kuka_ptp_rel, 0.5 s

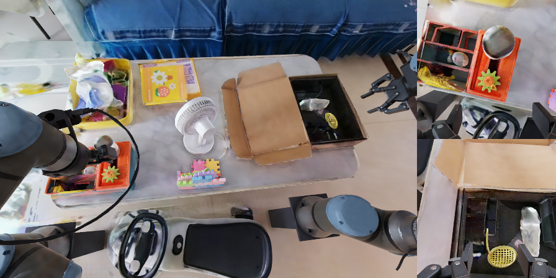R joints -115 -88 -108 -85 114 -120, 365 -691 231, 3 46 -89, 100 2 4, 60. L joints -121 -61 -122 -84 95 -45, 206 244 268, 13 4 -99, 25 -97 -1, 87. Camera 33 -14 827, 37 -11 -92, -11 -99 7

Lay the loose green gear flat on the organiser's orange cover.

END
